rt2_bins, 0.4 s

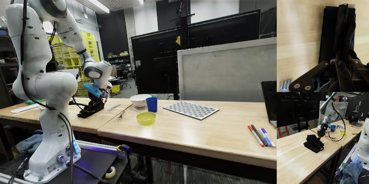R 400 131 83, 1 57 -82, 3 82 57, 10. Camera -385 -563 358, 91 36 -22, 34 -93 -12

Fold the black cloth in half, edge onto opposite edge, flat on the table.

0 128 128 128 128 128 128 255
